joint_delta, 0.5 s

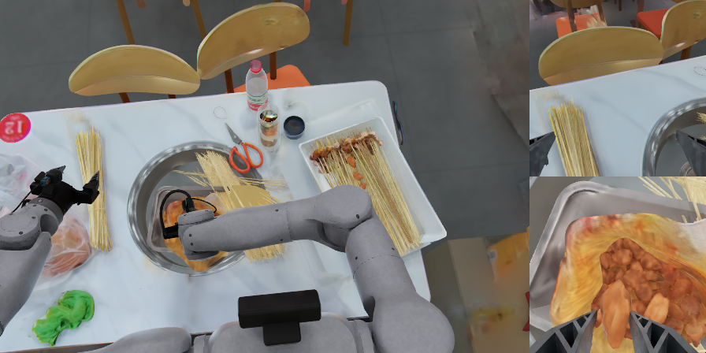R joints -28 -94 -9 -83 131 2 -69, 345 199 83, 34 20 -92, 16 -97 -15, 20. L joints 76 11 -44 -100 -88 1 -10, 457 430 233, 79 -20 -58, -25 -97 -2, 82. Camera 9 17 1285, 35 -2 -94, -10 -100 -1

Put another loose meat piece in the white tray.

R519573512389504486468496 L500500500500500500500501
